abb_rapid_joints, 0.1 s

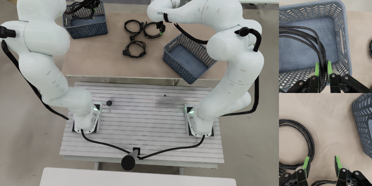R joints 17 21 18 -96 -16 110 110, 551 -94 111, 2 -16 -99, -92 -39 5, 51. L joints -5 5 1 -109 5 130 -14, 650 375 182, 26 5 -96, 18 -98 0, 17. Camera -232 20 933, 35 1 -94, 4 -100 0
T_ROB_R: MoveAbsJ [17.2,21.0,17.9,-95.6,-16.1,109.9,110.0], vmax, fine, tool0;
T_ROB_R: g_MoveTo 50.7;
T_ROB_L: MoveAbsJ [-4.5,5.5,0.7,-109.4,4.6,130.2,-14.5], vmax, fine, tool0;
T_ROB_L: g_MoveTo 16.7;

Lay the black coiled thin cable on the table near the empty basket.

T_ROB_R: MoveAbsJ [17.9,23.3,17.4,-93.3,-16.3,110.2,113.1], vmax, fine, tool0;
T_ROB_R: g_MoveTo 50.0;
T_ROB_L: MoveAbsJ [-4.0,6.8,1.2,-107.4,4.6,129.0,-14.8], vmax, fine, tool0;
T_ROB_L: g_MoveTo 0.1;
